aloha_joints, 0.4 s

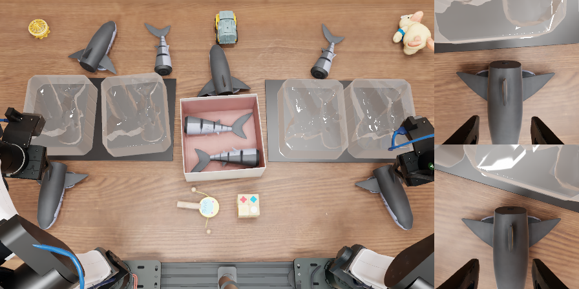R joints -37 83 61 -63 -8 -53, 223 -390 131, 15 5 -99, 28 -96 -1, 39. L joints 39 87 66 -62 7 44, 235 415 132, 16 -2 -99, -10 -100 0, 39. Camera 28 38 907, 31 -2 -95, -1 -100 1
[0.684, 1.522, 1.145, -1.075, 0.114, 0.770, 0.42, -0.644, 1.454, 1.066, -1.103, -0.139, -0.923, 0.42]

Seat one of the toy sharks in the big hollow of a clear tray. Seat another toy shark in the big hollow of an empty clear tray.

[0.676, 1.607, 1.017, -0.889, 0.090, 0.755, 0.40, -0.646, 1.533, 0.930, -0.908, -0.113, -0.916, 0.41]
